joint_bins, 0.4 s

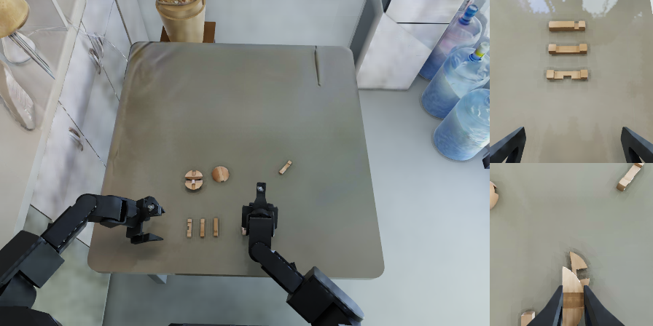R joints -27 14 50 -93 -18 -50 65, 489 -93 49, 64 -1 -77, -1 -100 1, 17. L joints 50 -49 -66 78 45 -59 -25, 417 201 68, 3 -64 -77, -100 -5 0, 81. Camera 78 -49 1154, 45 0 -89, 3 -100 1

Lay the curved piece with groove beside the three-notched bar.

144 134 132 114 131 126 122 6 128 128 128 128 128 128 128 208
